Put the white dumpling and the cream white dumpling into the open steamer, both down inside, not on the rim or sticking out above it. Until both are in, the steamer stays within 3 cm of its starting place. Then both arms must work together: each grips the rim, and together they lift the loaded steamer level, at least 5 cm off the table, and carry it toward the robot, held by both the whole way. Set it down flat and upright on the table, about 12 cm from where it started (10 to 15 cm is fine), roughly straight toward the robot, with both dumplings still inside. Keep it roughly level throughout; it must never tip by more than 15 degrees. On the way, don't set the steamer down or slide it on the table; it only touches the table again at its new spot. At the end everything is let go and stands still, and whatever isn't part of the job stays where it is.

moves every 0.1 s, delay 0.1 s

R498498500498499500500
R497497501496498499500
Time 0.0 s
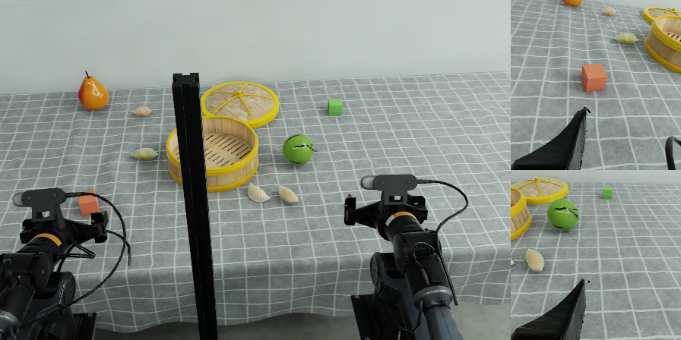C540 R557688453497536593600499503100 L415689443509544590599485497100

R492492503491495498491
R488487506486492496491
R483485510483489495488
R481485514481488495492
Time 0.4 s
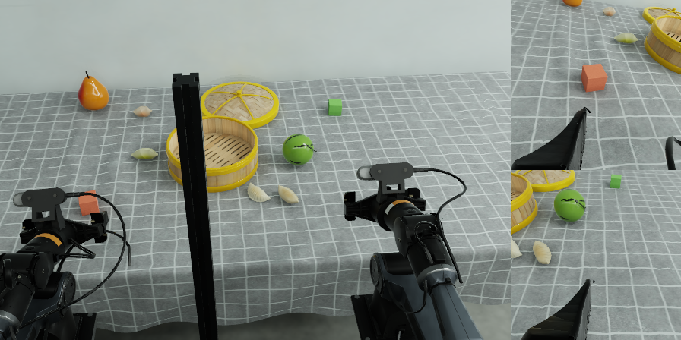C540 R553685454492549587599497511087 L415689443509544590599485497100

R478489517480487494489
R476492520480487494492
R474497523480487494489
R472500525480487494492
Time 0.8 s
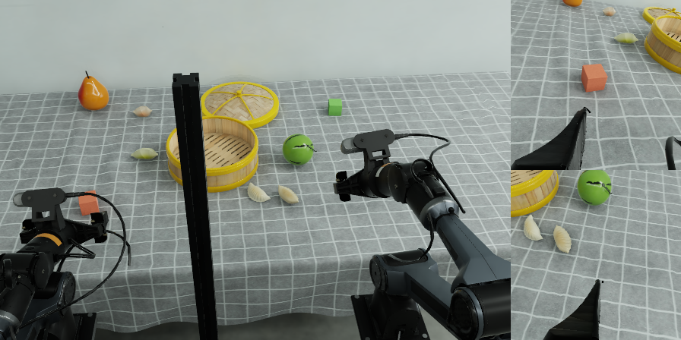C540 R546682460484569571596495526073 L415689443509544590599485497100

R469506526480487493489
R467510526481486493492
R478508517487491495500
R478511516488491495492
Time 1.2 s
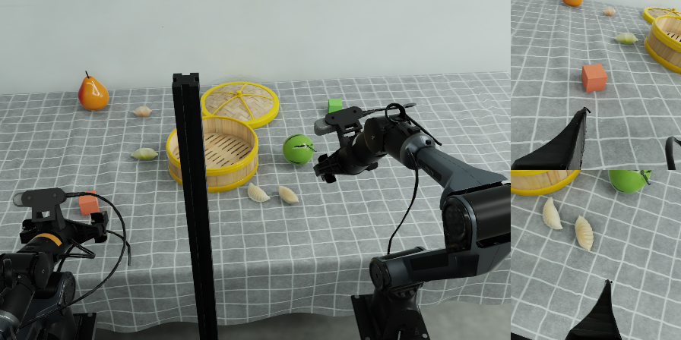C540 R537684468481584552591496540062 L415689443509544590599485497100

R474515517486490495492
R476513516488491496500
R476517513488491496492
R477518512489491496492
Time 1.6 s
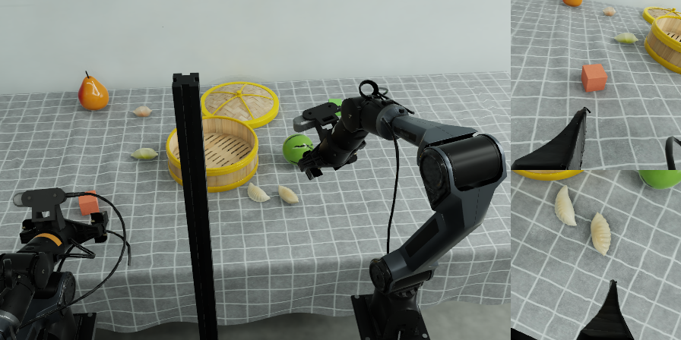C540 R530689473481591538587497549051 L415689443509544590599485497100

R478519511490492496500
R482515509492493497500
R485513506493495498495
R487511504494495498495
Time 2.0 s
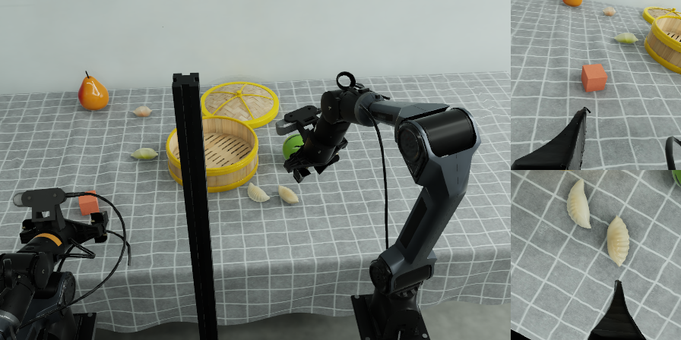C540 R524694476483595527583499556045 L415689443509544590599485497100

R489510503495496498500
R491508503496497499500
R492507503496497499500
R493506502497497499500
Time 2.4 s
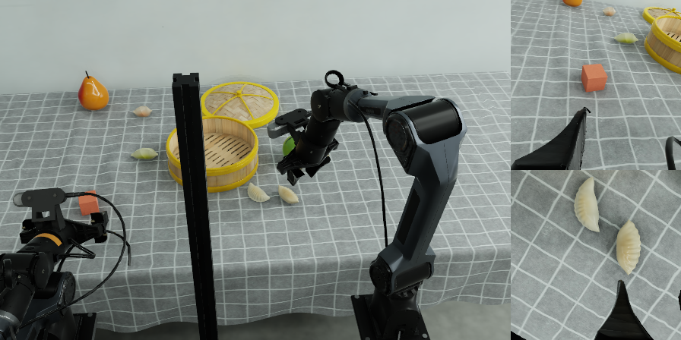C540 R521697477483596522581501559043 L415689443509544590599485497100

R493506502497497499500
R493506502497497499500
R494504501497498499500
R496502500
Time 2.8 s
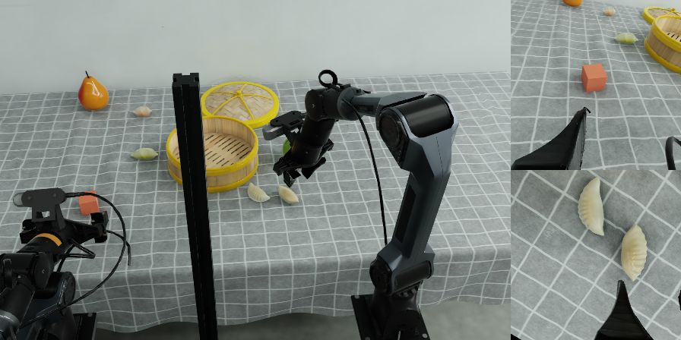C540 R519699478484597519580501561043 L415689443509544590599485497100

R498501500
hold
hold
hold
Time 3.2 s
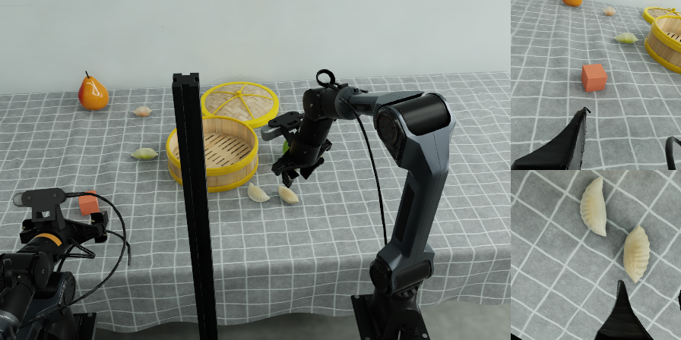C540 R519699478484597518579502561043 L415689443509544590599485497100

hold
hold
hold
R498509503500500500505
R497518506500501500505
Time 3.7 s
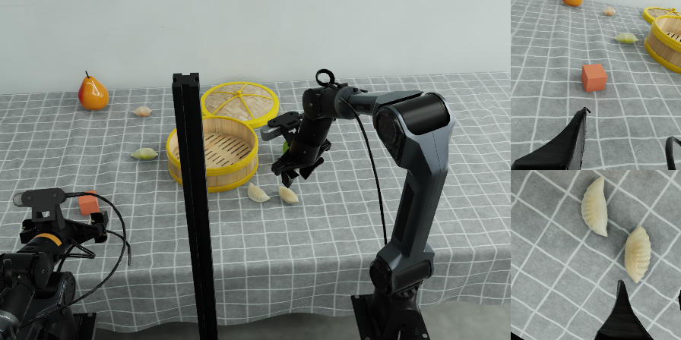C540 R519700478485597517579502561045 L415689443509544590599486497100

R495530510
R493538512
R494536510501501501500
R495527507
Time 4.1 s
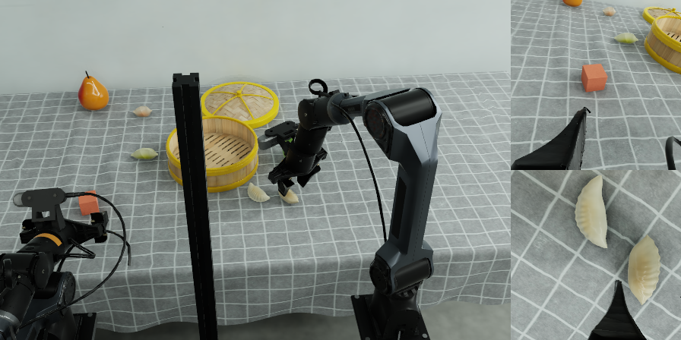C540 R517710481485598516580502560047 L415689443509544590599486497100

R497518505
R498511503
R499508501
R500505500501501500460
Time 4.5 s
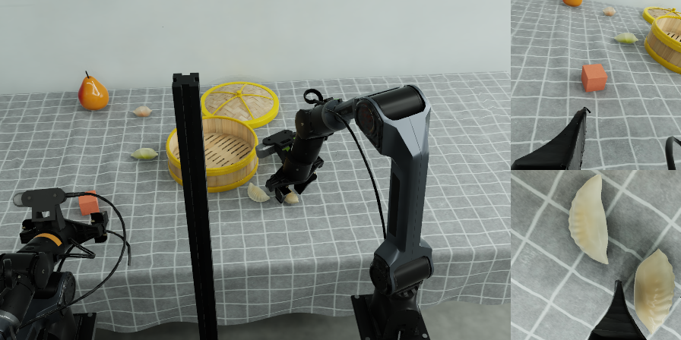C540 R516715482484597517580503560047 L415689443509544590599486497100

R500503500501500500460
R500503500501500500468
R500503500501500500478
R500503500501501500478
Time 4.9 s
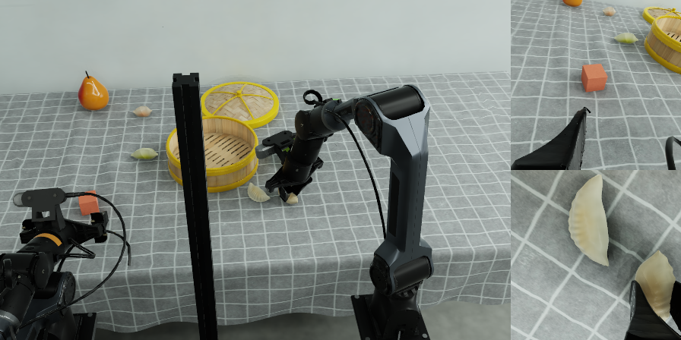C540 R516715482484597517580503560022 L415689443509544590599486497100

R500502500501501500478
R501496499
R502491498
R503476496
R504461494
R503450497
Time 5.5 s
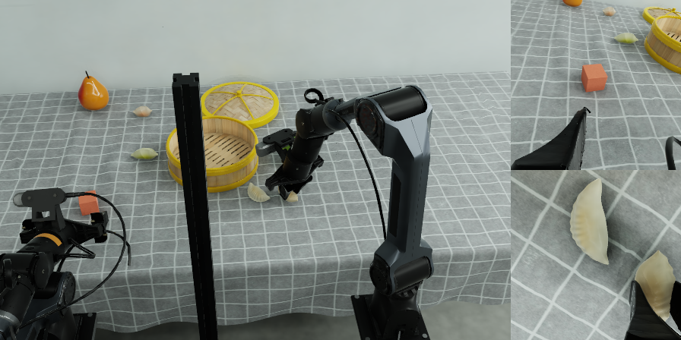C540 R516710481484597517581503559022 L415689443509544590599486497100

R501444501
R500452503
R500460503
R501476501
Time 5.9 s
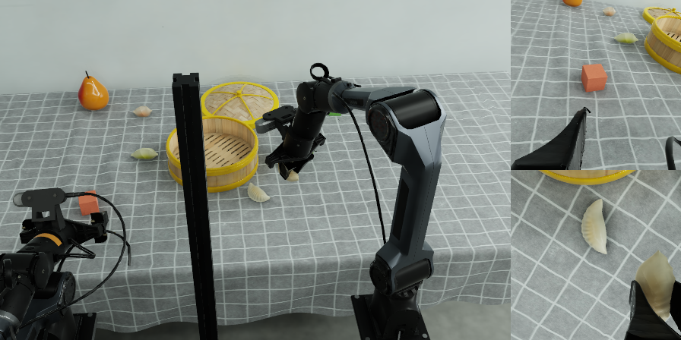C540 R516696482483597517580503559022 L415689443509544590599486497100

R502486500
R502491500
R502492500
R502492501
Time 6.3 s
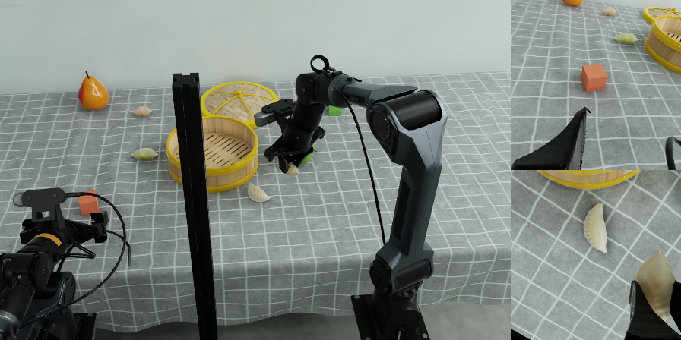C540 R516694482484597516580503559022 L415689443509544590599486497100

R502494501
R501496500
R501498500
hold
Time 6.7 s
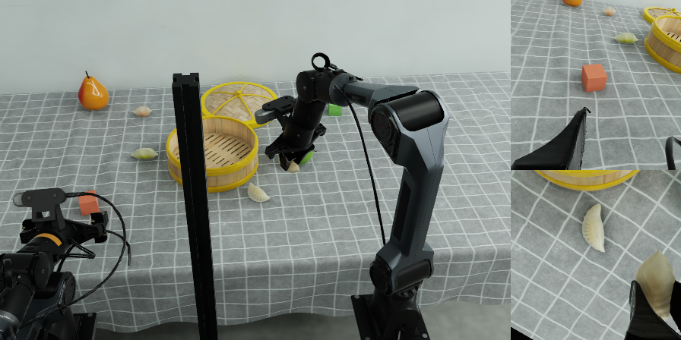C540 R516692482484597517580502559022 L415689443509544590599486497100

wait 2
R494500504
R489500507501500501490
R478501514502500501490
R469505519502501502490
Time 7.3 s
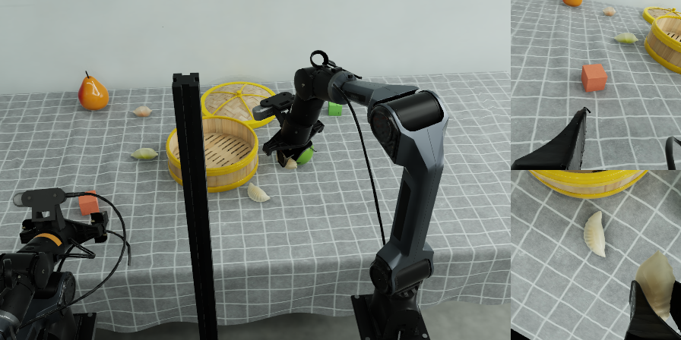C540 R513691484483597519580502560022 L415689443509544590599486497100

R469506519
R467506521502501502490
R465505523503501502490
R462505525504501503490
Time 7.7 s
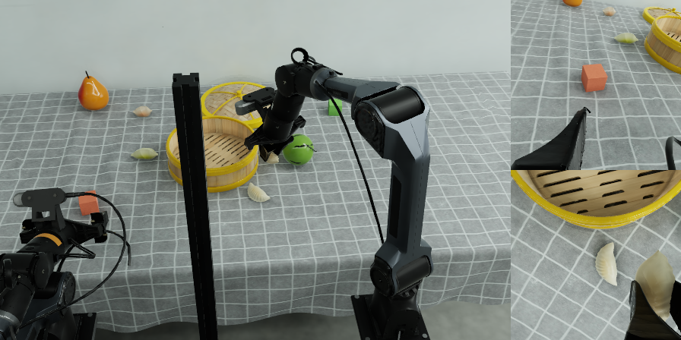C540 R502691491482596521581502559022 L415689443509544590599486497100

R474505518503501502490
R473505518502501502490
R469505521503501502490
R463506524503501502490
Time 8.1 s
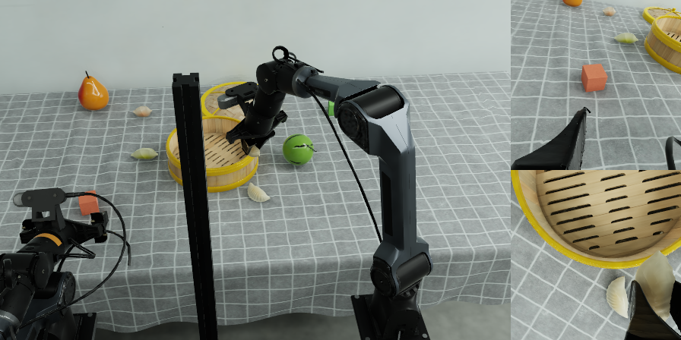C540 R492691497479594525581502558022 L415689443509544590599486497100

R462507523502501502490
R462508523502501502490
R464508522502501502490
R464513521
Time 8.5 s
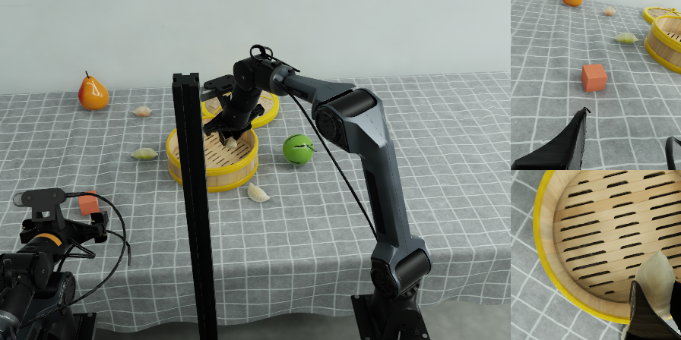C540 R479692506476593530582502558022 L415689443509544590599486497100

R465518521501501500490
R466521520500502500490
R472531516499502499490
R478539513498501498490
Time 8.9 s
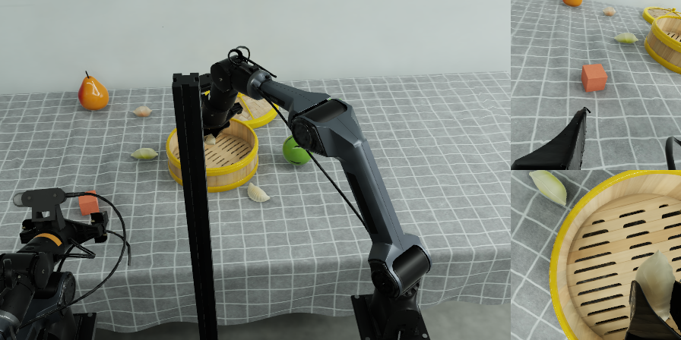C540 R467697513476592532582502557022 L415689443509544590599486497100

R483543511497501497490
R489538507498501497490
R494532503
R497521501
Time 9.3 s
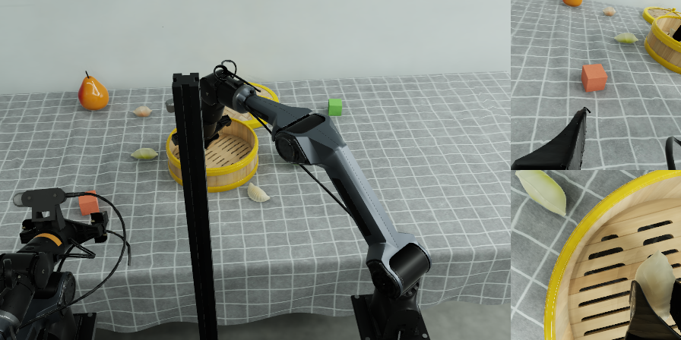C540 R463708515479593529583501556022 L415689443509544590599486497100

R497513502
R498511502500500500524
R499511501500499500524
R499509501500499500519
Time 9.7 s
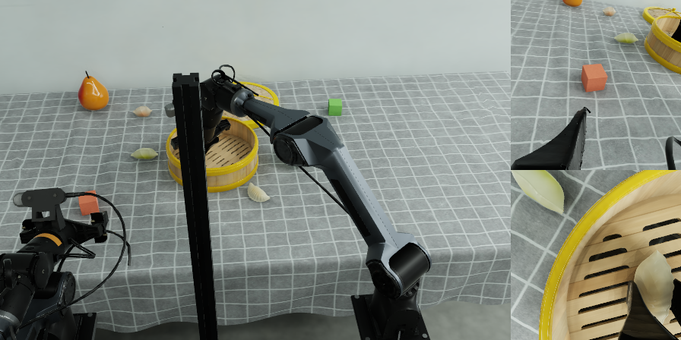C540 R463710515479593530583501556043 L415689443509544590599486497100

R499507501
R499500501
R499494501
R500477500502499502500
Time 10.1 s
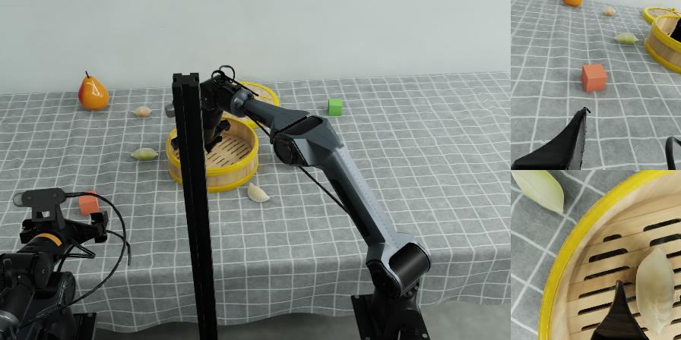C540 R463709515478593530583501556045 L415689443509544590599486497100

R501464499503499503500
R512459489503498503500
R522458478503497503500
R529474472502497502500
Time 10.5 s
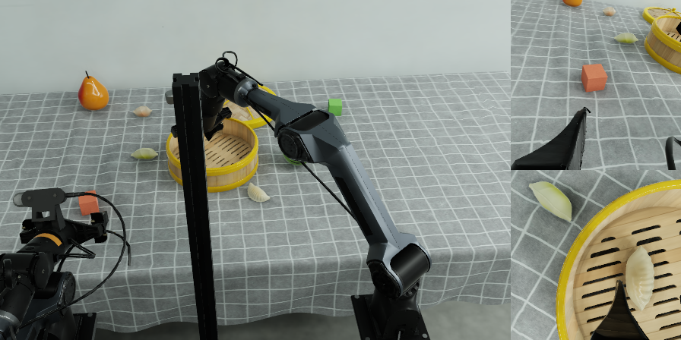C540 R466696512477592532582501557045 L415689443509544590599486497100

R531489474501498502500
R530499476500498501500
R530502475500498501506
R530501474500498501506
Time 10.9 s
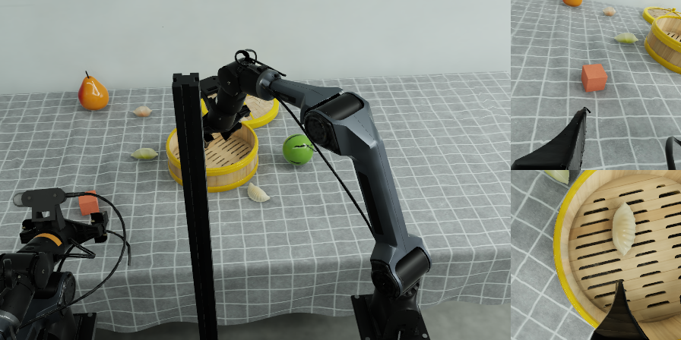C540 R477693502476592532581500559048 L415689443509544590599486497100

R529500475
R530501475500498502500
R531501474
R530501474500498501500
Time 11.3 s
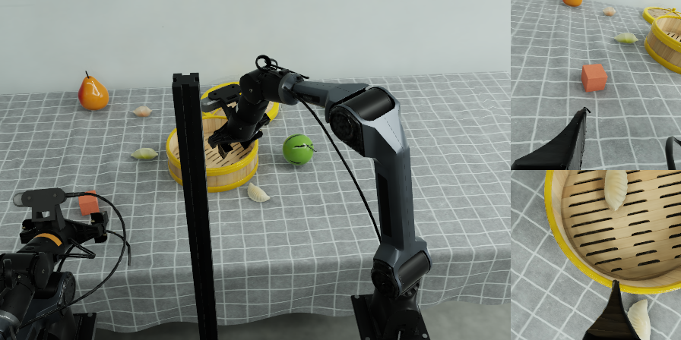C540 R488692492476592531580501560051 L415689443509544590599486497100

R529503475
R526506477500498501500
R523507480
R519507484
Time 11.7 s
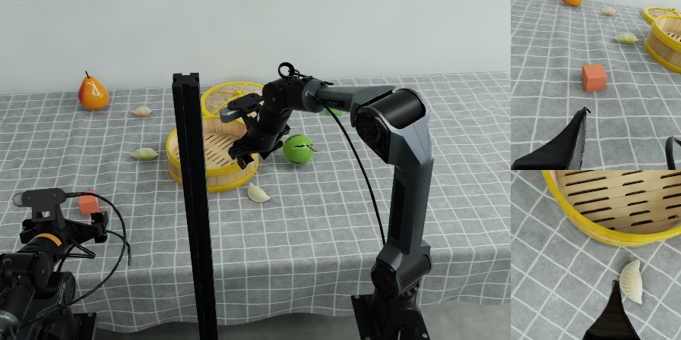C540 R498692484476592530579500562051 L415689443509544590599486497100

R511504491
R506508495501499502505
R503512498501499502505
R503514498
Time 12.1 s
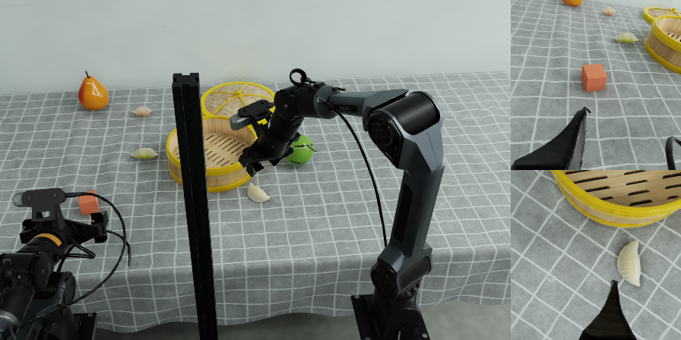C540 R501694481475592530578501563055 L415689443509544590599486497100

R502513499
R502511499
R502511499
R502511499
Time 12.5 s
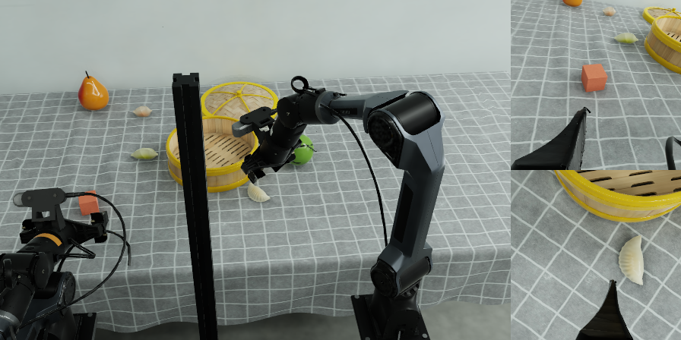C540 R502697480475592530578501563055 L415689443509544590599486497100

R502511499
R502508500
R501506500
R500505501
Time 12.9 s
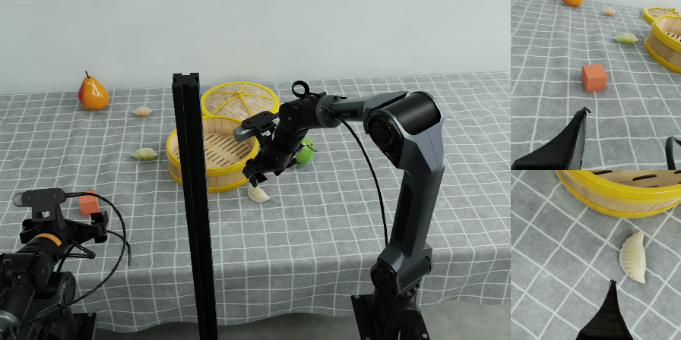C540 R502699480474592531578501563055 L415689443509544590599486497100

R500504501
R500504500
R500504500
R500504500
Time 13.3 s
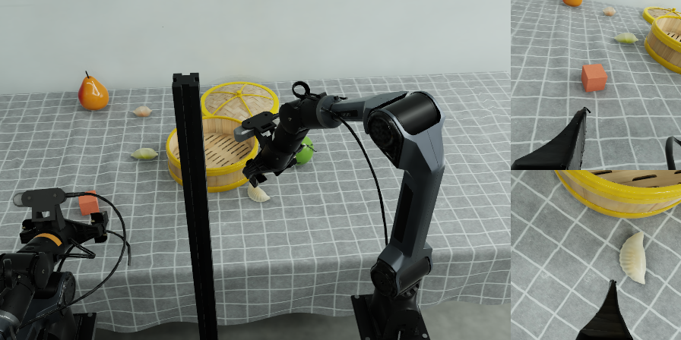C540 R502699480474591531578501563055 L415689443509544590599486497100

R500503501
R501502500
hold
hold
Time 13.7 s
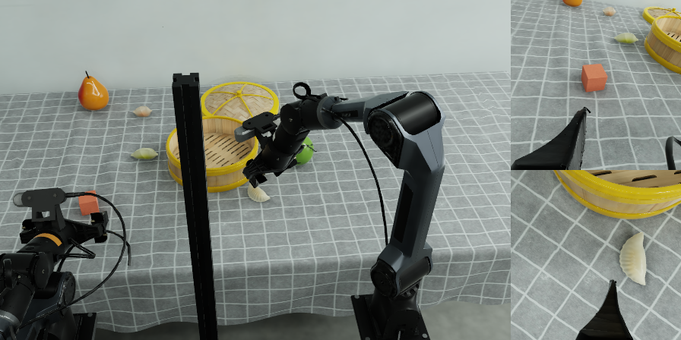C540 R502700480473591531578501563055 L415689443509544590599486497100

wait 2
R497509503499498499500
R495518506499496499500
R491529511500496500500
R488534514501496501500
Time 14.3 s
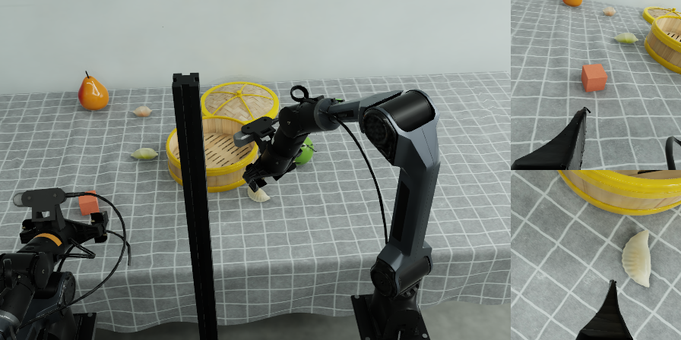C540 R501705481474592529576502565055 L415689443509544590599486497100

R489531513501497501500
R492523509
R495515507
R496508505
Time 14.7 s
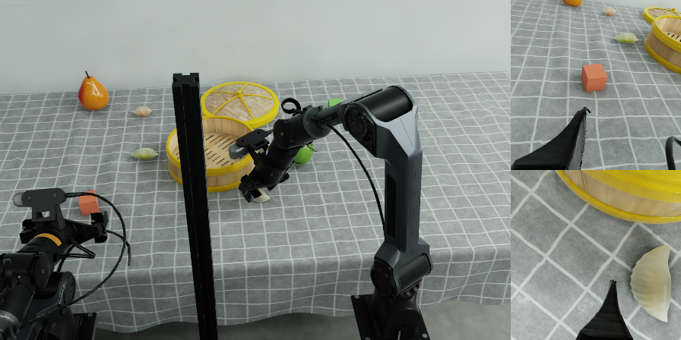C540 R499715484472592528574502567055 L415689443509544590599486497100

R497504504
R498500503501500500460
R498499503501500500460
R498498502501500500460
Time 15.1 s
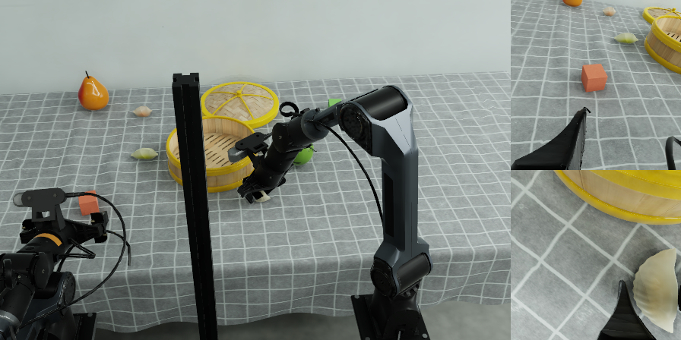C540 R499716484472592528574502567024 L415689443509544590599486497100

R498498502501500501476
R498498502501500500478
R498499502501500500478
R498499501500500500478
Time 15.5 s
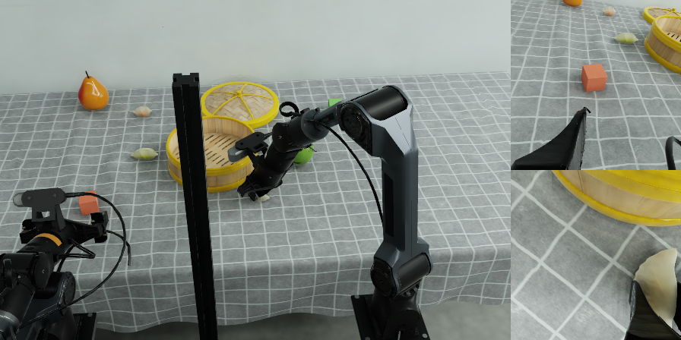C540 R498716485472592529575502567022 L415689443509544590599486497100

R500493500
R502488498
R505474494
R507461491
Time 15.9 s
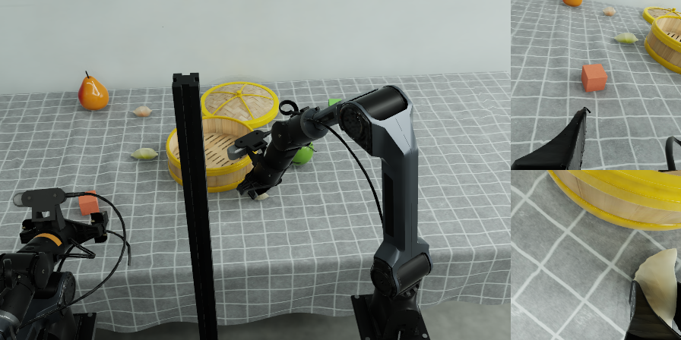C540 R498713485472592529574502567022 L415689443509544590599486497100

R508450490
R509447489
R509455490
R509464491
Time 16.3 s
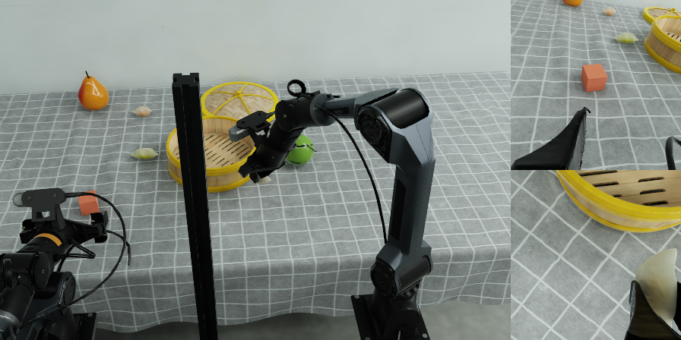C540 R500697483471591529574502567022 L415689443509544590599486497100

R508479493
R506490495
R505495497
R504496498
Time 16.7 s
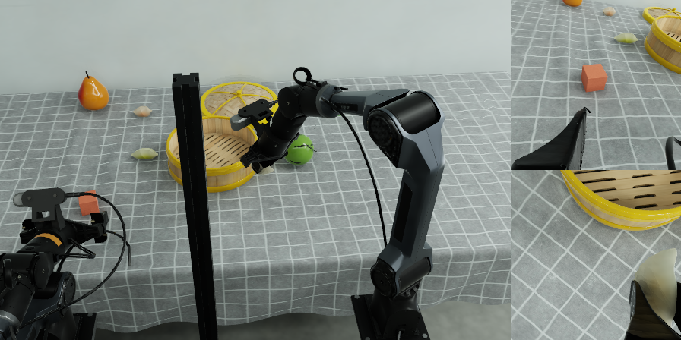C540 R500693481472592528574502567022 L415689443509544590599486497100

R504496498
R504496498
R503497499
R502498499
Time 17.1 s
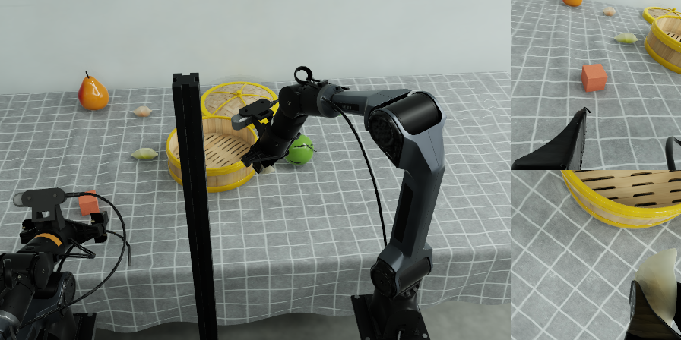C540 R501692481472592528574502567022 L415689443509544590599486497100

hold
hold
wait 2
R498500504500502500490
R496500508500504500490
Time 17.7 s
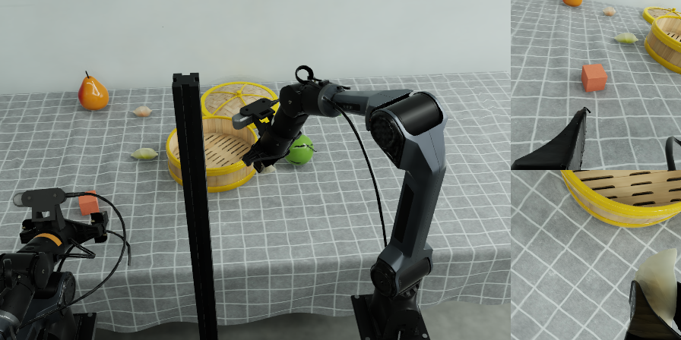C540 R501692481472592529574502567022 L415689443509544590599486497100

R490501518500510500490
R485504525499515500490
R481506531499519499490
R479506534499521499490
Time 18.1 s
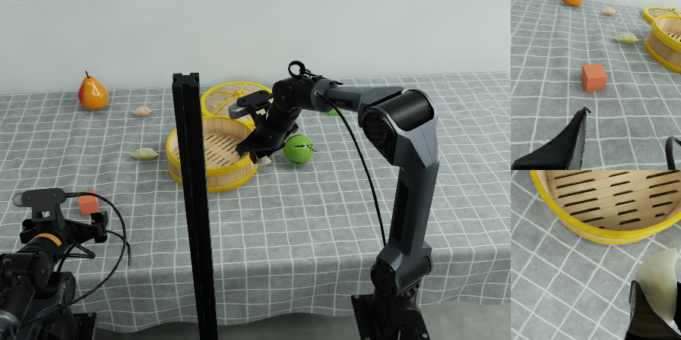C540 R498691489476591534584502555022 L415689443509544590599486497100

R478507536499523499490
R478508536498523499490
R479510535498523499490
R480513533498523499490
